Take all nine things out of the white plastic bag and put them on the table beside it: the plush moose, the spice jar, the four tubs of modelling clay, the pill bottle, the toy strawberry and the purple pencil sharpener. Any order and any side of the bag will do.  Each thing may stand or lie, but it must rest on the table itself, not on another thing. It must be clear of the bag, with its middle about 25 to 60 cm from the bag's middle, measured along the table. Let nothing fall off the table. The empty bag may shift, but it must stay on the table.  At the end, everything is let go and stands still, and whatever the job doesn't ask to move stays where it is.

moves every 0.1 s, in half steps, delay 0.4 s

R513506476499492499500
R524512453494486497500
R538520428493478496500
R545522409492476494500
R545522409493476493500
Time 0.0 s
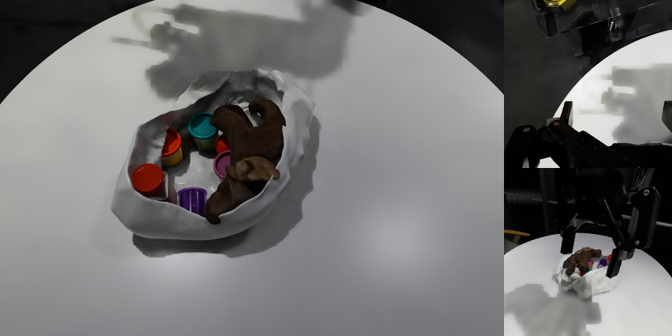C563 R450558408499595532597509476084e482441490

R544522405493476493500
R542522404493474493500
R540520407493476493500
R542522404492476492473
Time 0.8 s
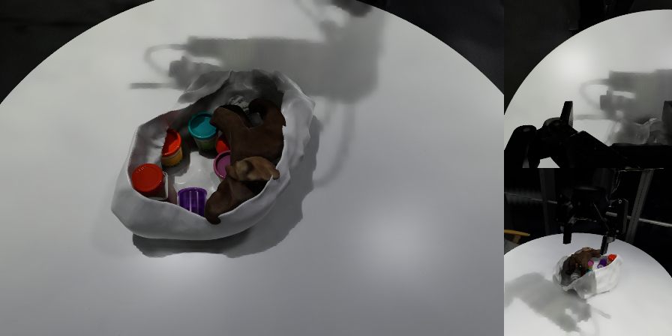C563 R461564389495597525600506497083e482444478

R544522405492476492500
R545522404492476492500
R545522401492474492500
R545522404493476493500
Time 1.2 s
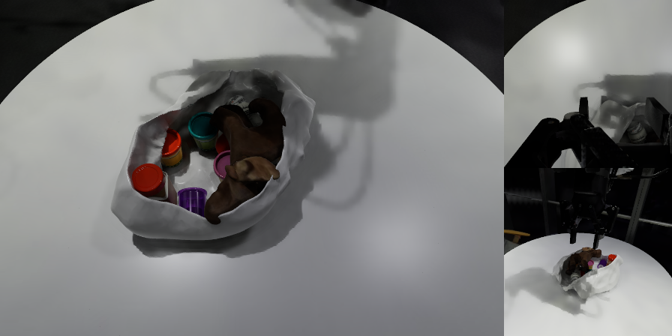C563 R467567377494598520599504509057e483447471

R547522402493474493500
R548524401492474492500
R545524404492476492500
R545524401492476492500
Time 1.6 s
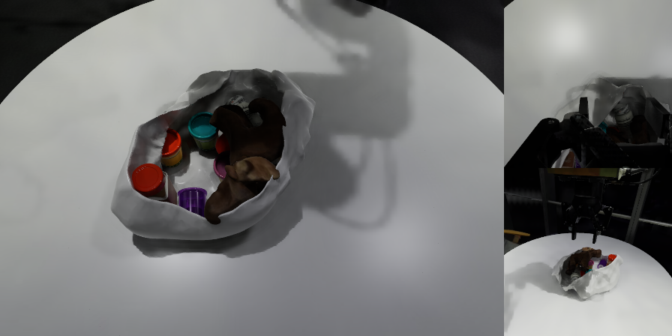C563 R473570366494599516598502521057e484451463

R547524400492474492500
R547522402492476492500
R547532402492474492500
R544540408492474492500
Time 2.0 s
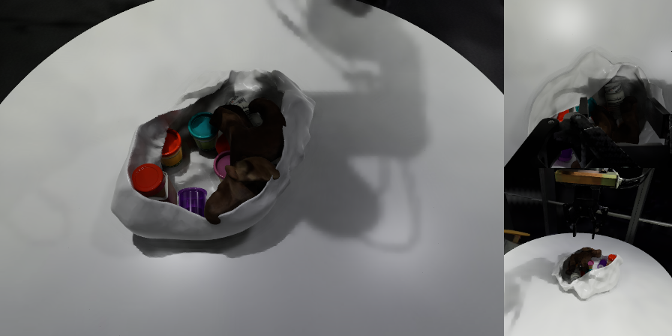C563 R479573354495599511594501533057e484456455

R538544414493476493500
R530536434494482494500
R520538449494486494500
R513536462493486496500
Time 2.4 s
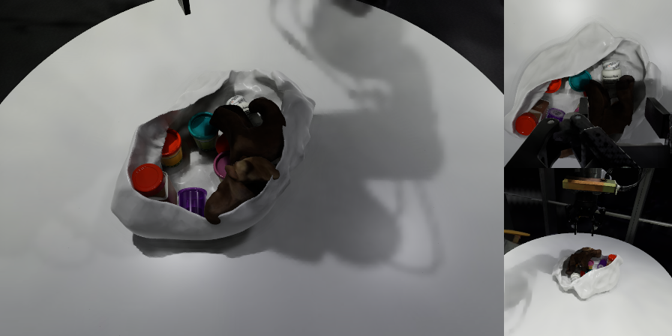C563 R485576343496600507589500545057e485461448

R510536470493486496500
R508532475494488497500
R507526479496490496500
R506522480496492496500
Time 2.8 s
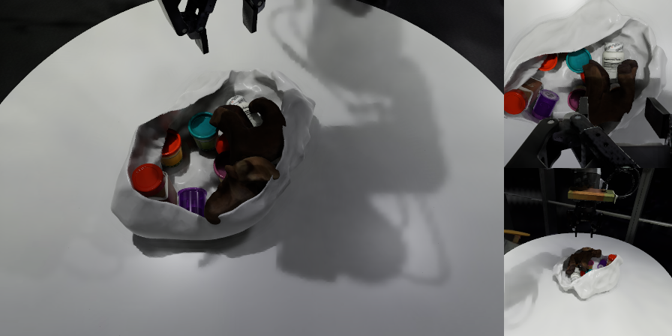C563 R489583335498600504585500552057e485467442

R506518480496492496500
R504518482496492496500
R504518482496492496500
R504516482497494497500
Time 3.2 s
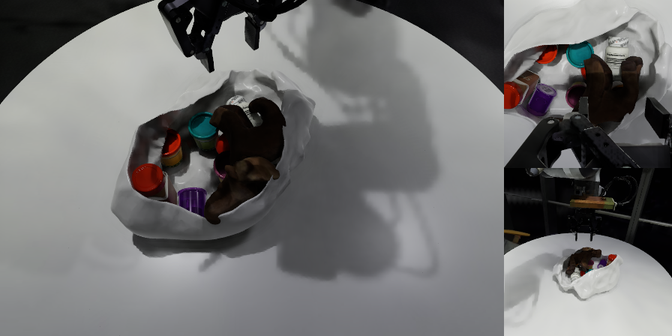C563 R490588334498600503582500557057e485470440

R503510483497496497500
R501504484
R501500484
R500500486
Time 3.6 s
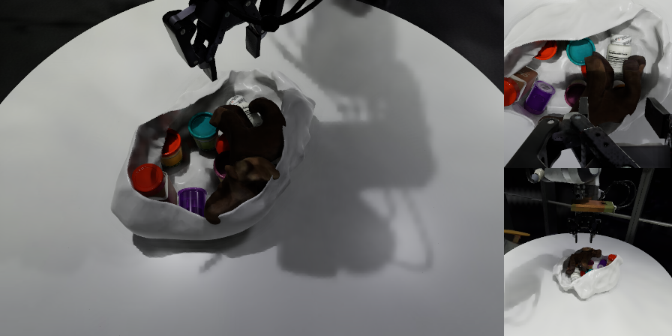C563 R491591333499600502581500559057e485471439

R500500486
R500500489
R500502492
R500502494
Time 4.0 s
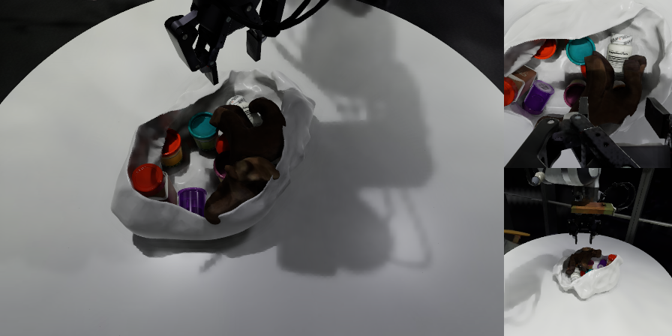C563 R491591333499600501580500560057e485472438

hold
hold
hold
hold
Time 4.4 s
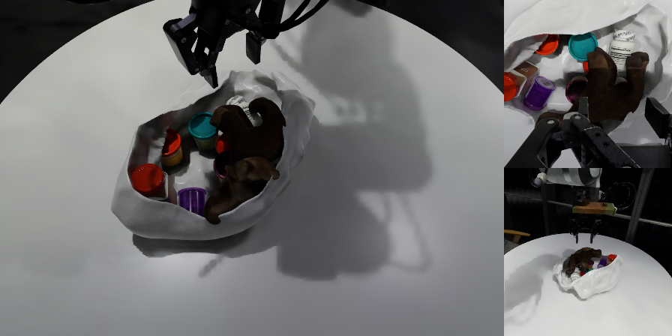C563 R491591331500600500580500560057e485472438

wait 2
R501520499
R503540497
R503568494
R503586492500498500500
R503594489
R503596486
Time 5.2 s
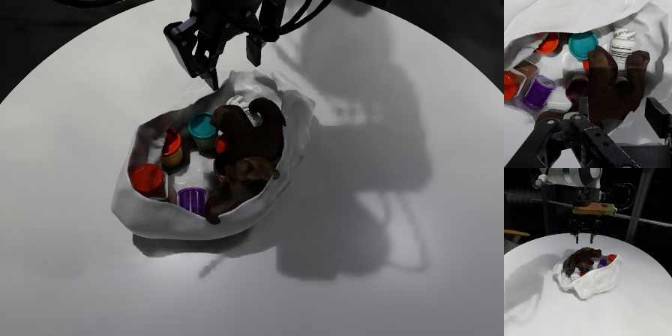C563 R491592331500600500580500560057e484473437

R500592489
R499590490
R496576493
R494564494
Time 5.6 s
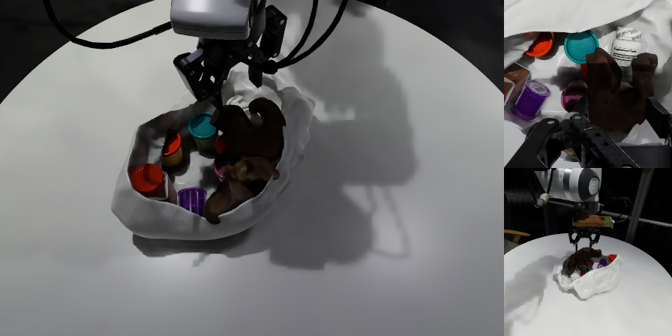C563 R492604331501600501580499561057e484479433

R493546496
R494540497
R496530499
R494522497
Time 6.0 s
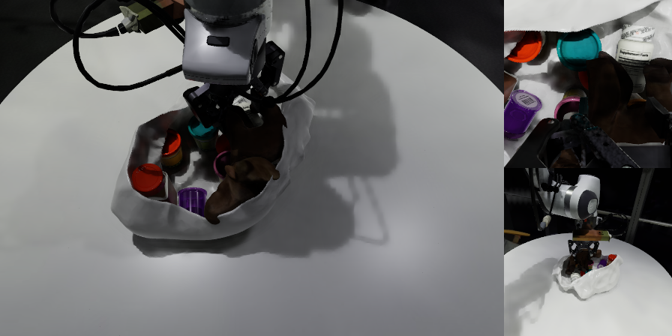C563 R492617330502600501580498560057e484486429

R494518497500496506500
R494516500500496506500
R494512500500496506460
R494510500500498506460
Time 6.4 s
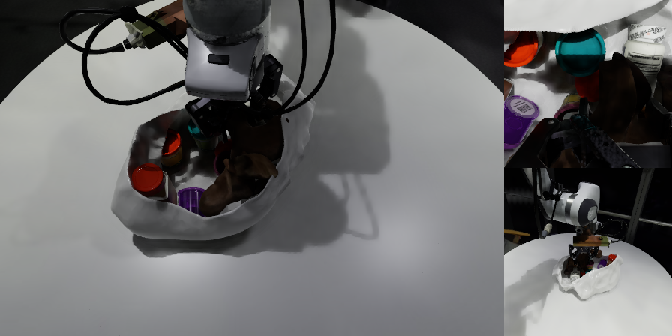C563 R492622330502600500580498560057e484489428

R494508500499498504460
R494508500500498506460
R496510501500498506460
R496510501500498506460
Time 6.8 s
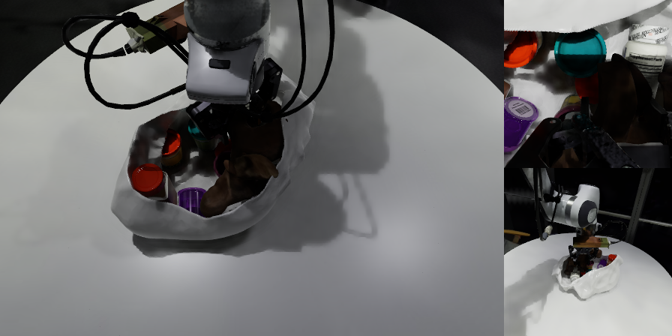C563 R492623330502600501579498561050e484490427

R496508501500500503460
R496508501
R496508501
R496508501
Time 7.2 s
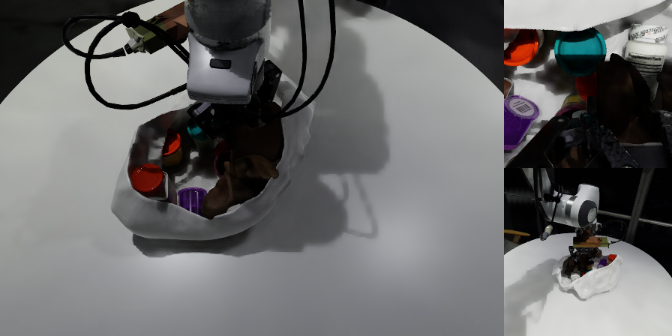C563 R492623330501600500579499561043e484490427

R496508501
R490496507
R484484510
R477462517
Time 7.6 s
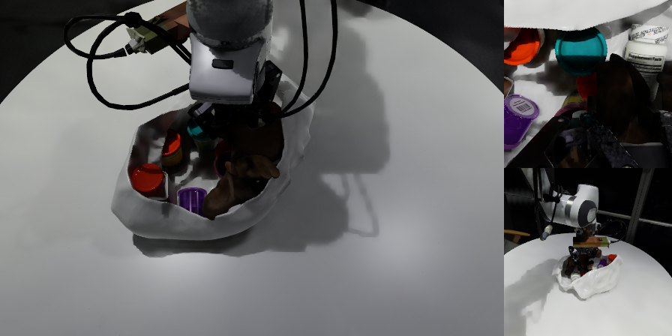C563 R492623330501600500579499562043e484490427

R470440524
R470418527
R476398530
R484384530
R490378533
R503378534
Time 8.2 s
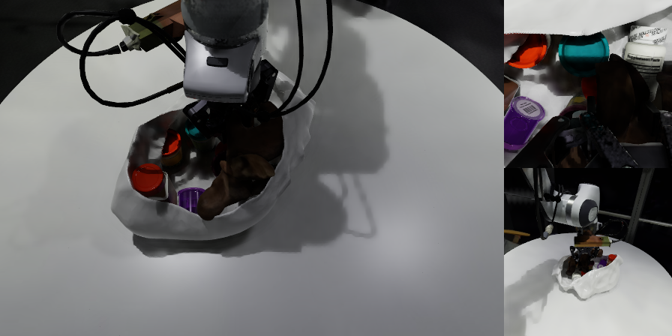C563 R490622330500600500579500561043e484489428

R516382533506498497490
R538398527506498497490
R558412521506498497490
R551436523506498497490
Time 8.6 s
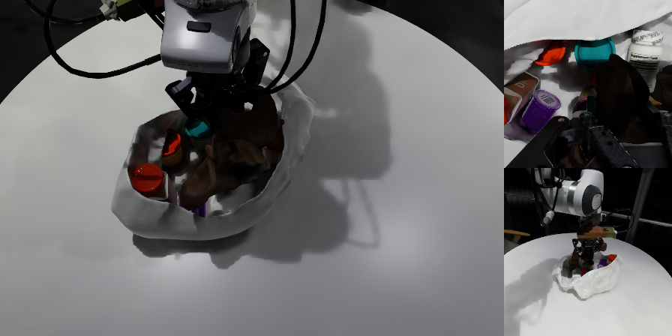C563 R487610329499600498580502560043e483483431

R537454523506500497490
R518464524506502497490
R506470523506502497490
R504470521506502497490
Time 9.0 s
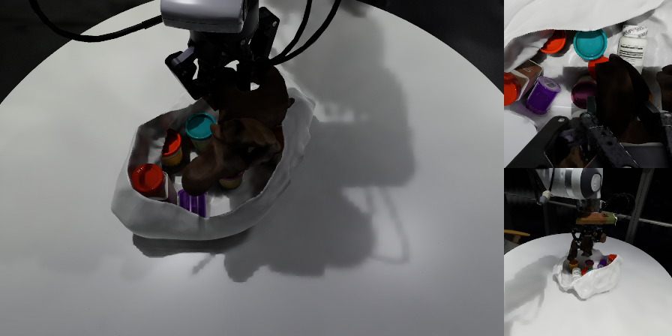C563 R490599329499600498579502562043e484477434

R504470521
R504470518
R506476514
R504486513
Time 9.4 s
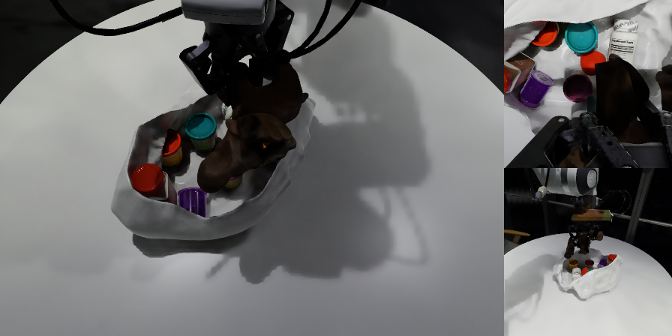C563 R493598329499600499578502562043e486476435

R503498508
R503504506
R503508503
R503506497
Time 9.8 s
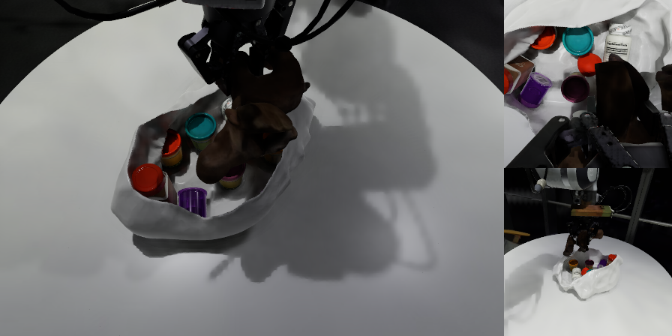C563 R493594330499600500579501562043e485474436

R503502494
R501500493
R501500493
R501500493
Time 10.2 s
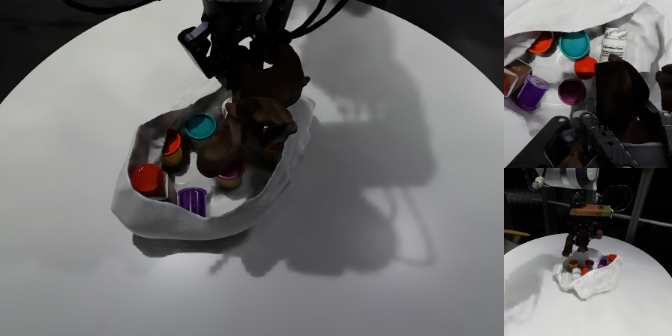C563 R493594332499600501579500562043e485473437

R501500493
R500500492
R500500494
R500502494
R499502496
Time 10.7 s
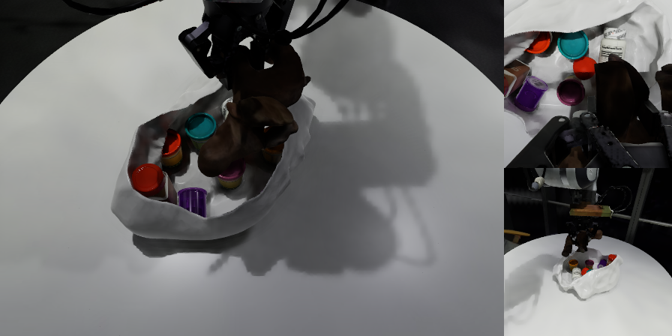C563 R494594332500600502579499561043e485473437

hold
hold
hold
hold
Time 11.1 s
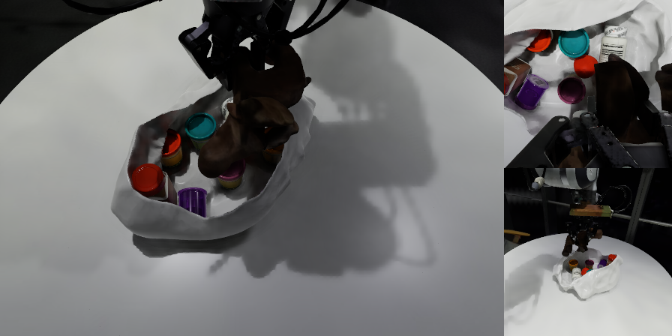C563 R494594332500600501579500561043e485473437

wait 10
R527498496499490504490
R552498493499482507490
R581500487497472511490
R595500484499468516490
R598502484499464518490
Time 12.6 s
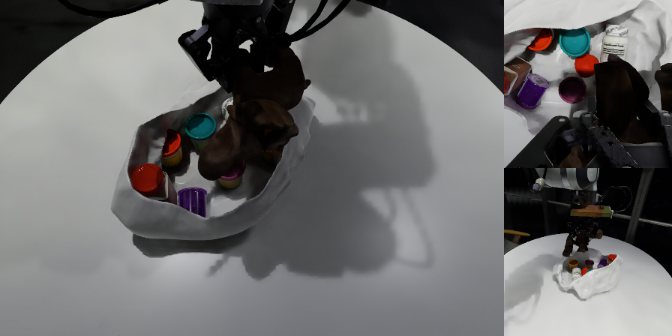C563 R494594331500600501579500562042e485474437

R595502484499464518490
R589500484500464520490
R585500483501466518490
R583498482500466520490
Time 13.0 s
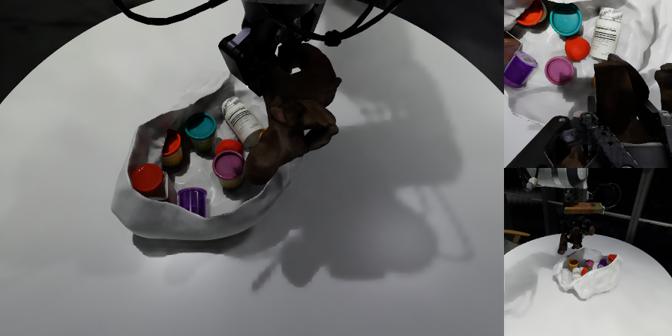C563 R505594330497600499571503571042e490475436

R583498482500464520490
R585500480500464520490
R586500482500464520490
R588502480500466520490
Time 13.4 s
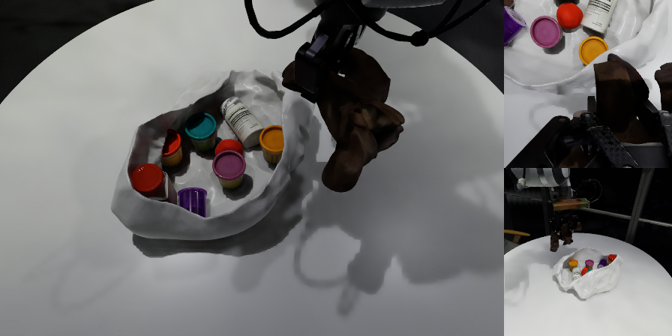C563 R520594327491599496557508582042e497478435

R586506479500466520490
R582522477500466520490
R576536477499466521490
R559558477497466520490
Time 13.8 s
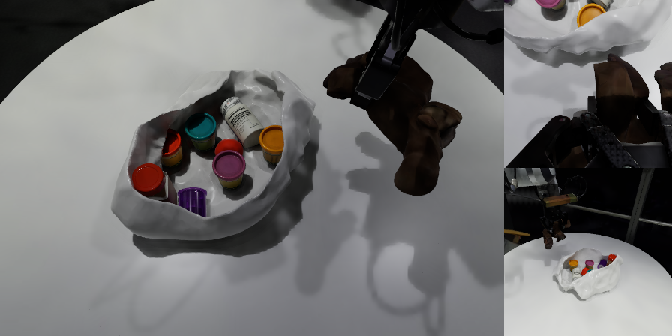C563 R534594325485599493540512591042e504483433

R545574480497466520490
R523586483497466520490
R510592482496464518490
R501592479493464518490
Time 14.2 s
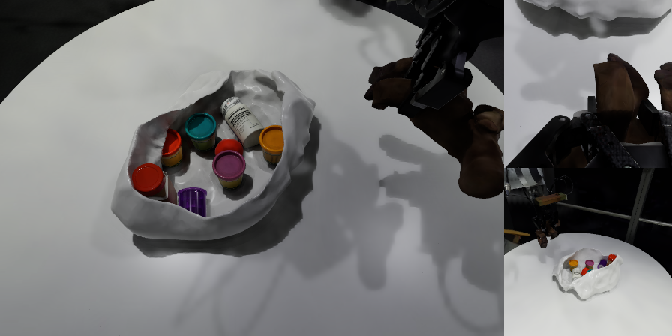C563 R547597324479597490523515596042e511490431

R500584480493466518490
R500560483493474516490
R503548483493478513490
R504536484493482510490
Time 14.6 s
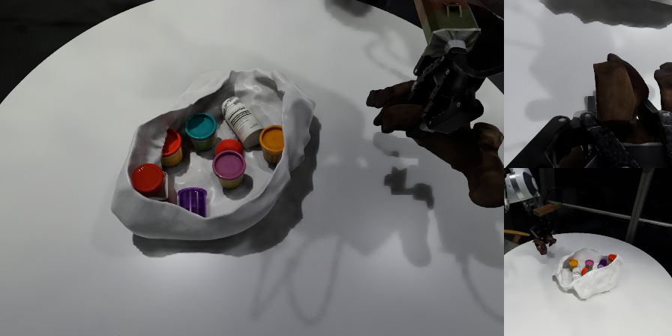C563 R551611324474596487505515599042e516500429

R503532483494484508490
R503528486494486508490
R503522486493488507490
R503518486493490507490
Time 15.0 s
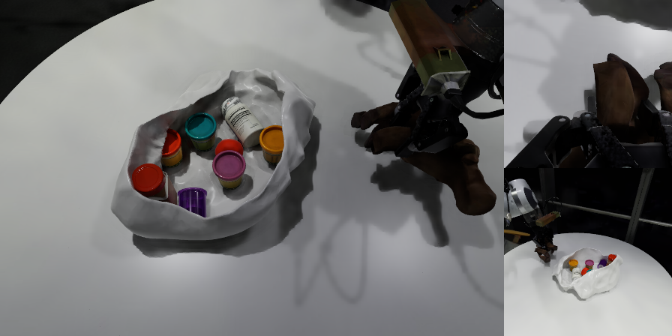C563 R551622323471594483492516598042e517507428

R504514487494494506490
R504514487494496506490
R504514487493496504490
R503516489493496504490
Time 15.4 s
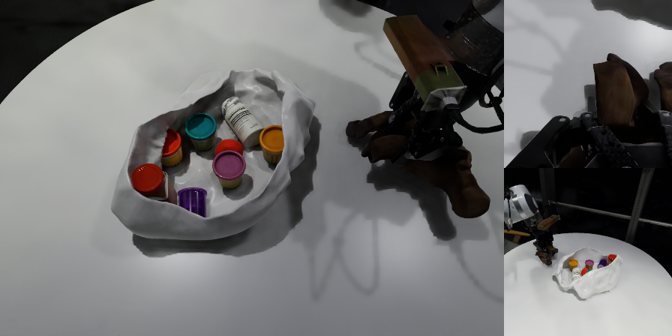C563 R551627323470594481486515598042e518511428

R503510489493496504490
R503506489493496504490
R503504489494498503490
R501504490494498503490
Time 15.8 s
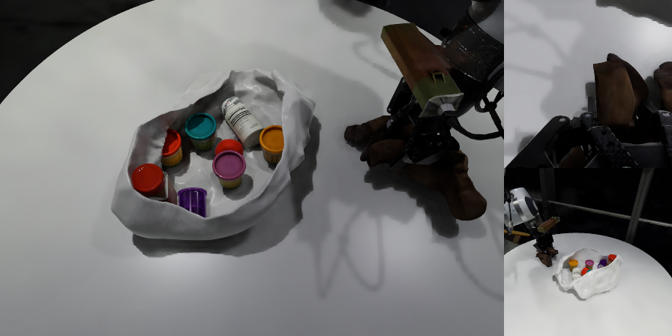C563 R551629323470593481485516598042e518513428

R501504490496498504490
R503504492496498504490
R501504493496498504490
R501504496
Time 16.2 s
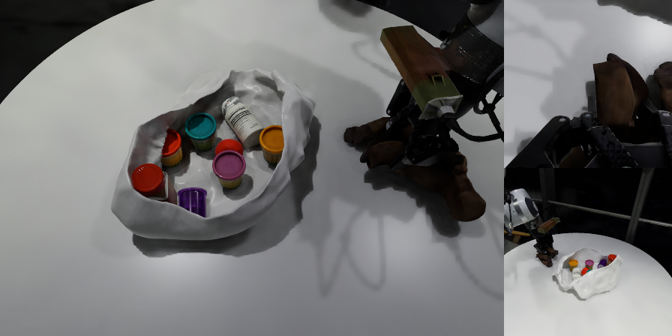C563 R551630322470593480485516598042e519514428

hold
hold
hold
hold
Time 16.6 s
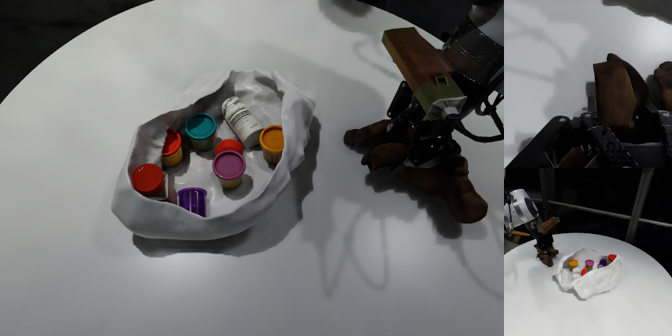C563 R551630321469593478483517597042e519514428

hold
hold
R499502504
R499502504
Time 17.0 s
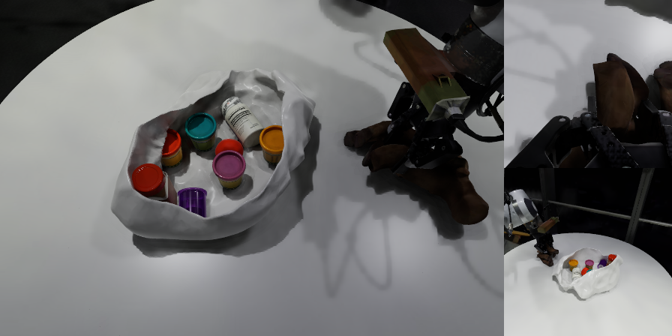C563 R551630321469592478483518597042e519515428

R499502504
R499502504500500500515
R499502504500500500515
R500502503500500500515
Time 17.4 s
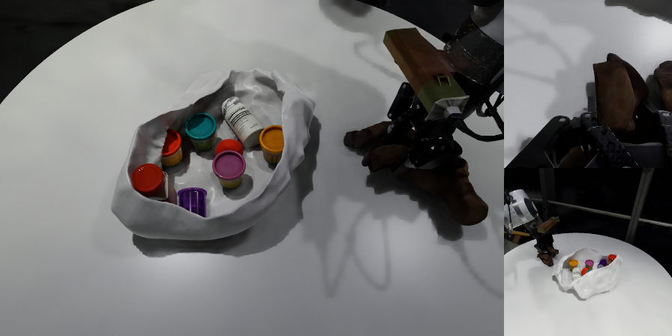C563 R551630321468592477483518597042e519515428

R500500503500498500510
R501492499
R501488499
R501488499
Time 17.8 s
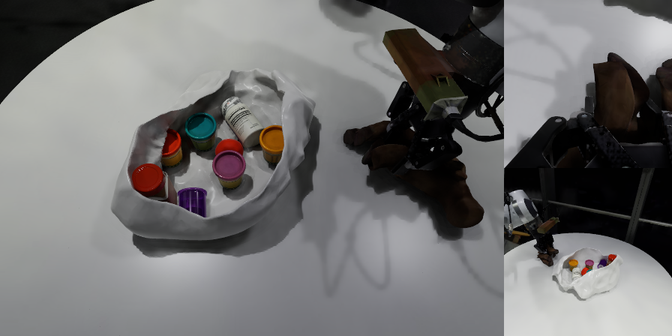C563 R551631321468592478484518597051e519515428

R500488500
R500488500
R499490501
R497492503
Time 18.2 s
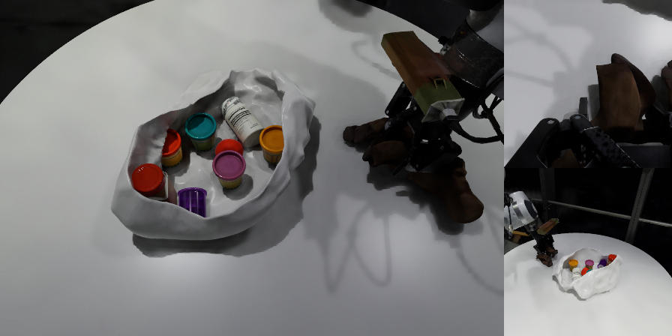C563 R551632321469592477484518597057e519516428

R497496503
R503474514
R510450524
R510414527503498500500
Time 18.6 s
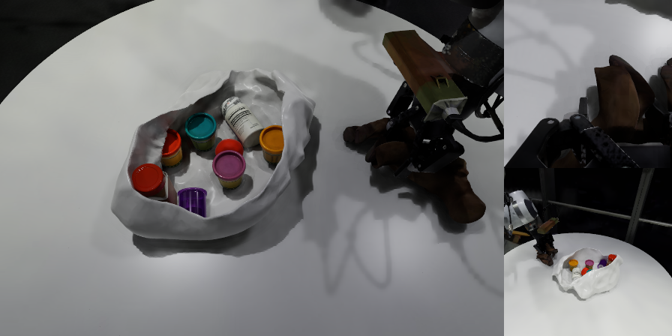C563 R551631321469592477484519597057e519515428

R506386528506496500500
R479376521508494500500
R453376518511494500500
R432402514514494500500
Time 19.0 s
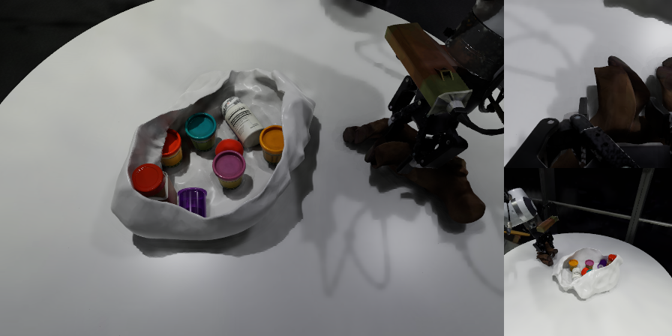C563 R552627322469592477483519597057e519511428

R418428511514494497500
R422454510514494497500
R422476510514494497500
R424488506513494496500
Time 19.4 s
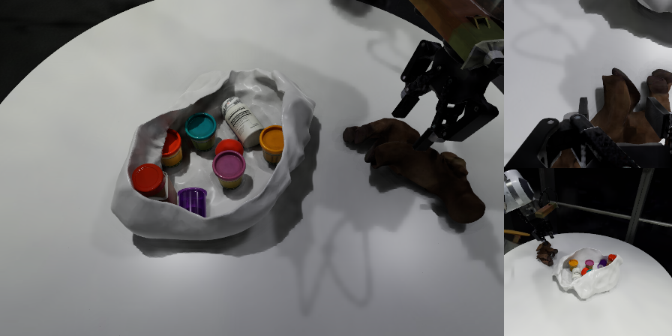C563 R549609321468592475479519596057e517498431

R432494503511494494500
R429498497510492493500
R429500492510492493500
R434502490508492492500
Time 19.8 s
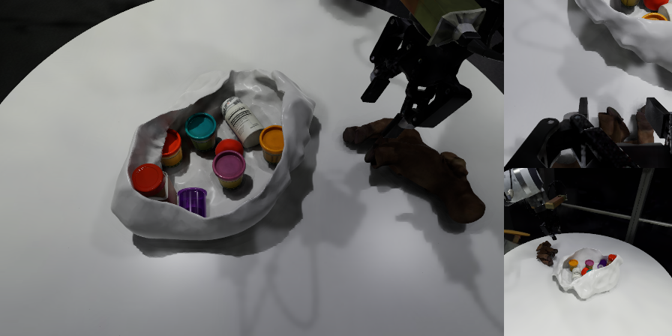C563 R535601320467592478476514596057e510489432

R432502489508492492500
R431502487510492490500
R435502489510494490500
R432502486507494490500
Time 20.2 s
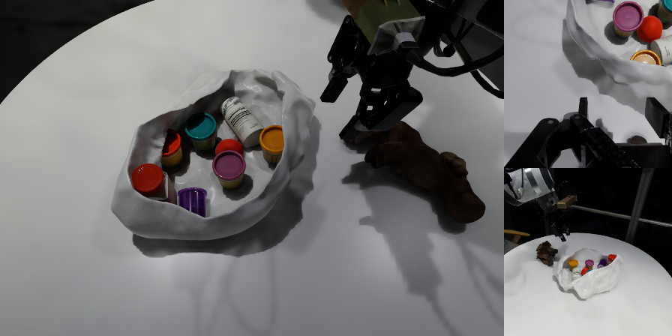C563 R521600319466592480473511596057e504487431

R432502483507492490500
R436504484507492490500
R435504483507492490500
R432504480507494490500
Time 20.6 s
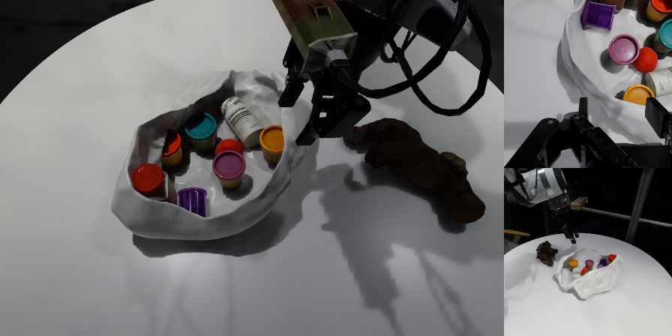C563 R508600316467593482470507595057e498486430

R436504479507494490500
R434504476507494490500
R436504470506494492500
R441506469504494490500
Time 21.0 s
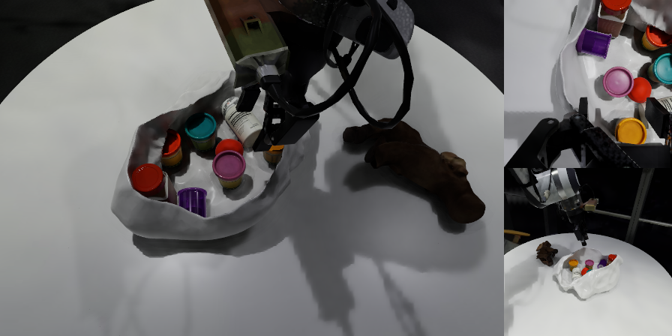C563 R494600315467593484466504594057e493486429

R462508470504496490500
R473518470504496490500
R483526469504496490500
R486530469503496492500
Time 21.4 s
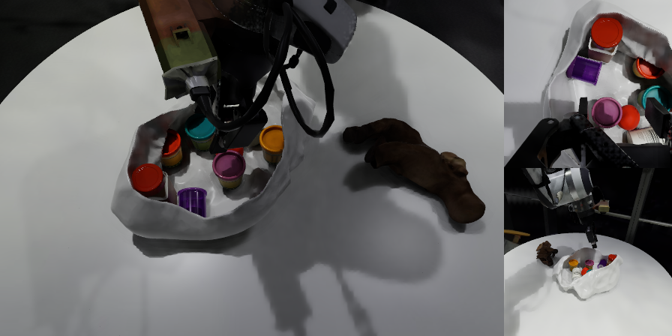C563 R481599314467593486463501593057e487486429

R487532470503498492500
R489528472503498492500
R492524472501500490500
R493522473501500490500
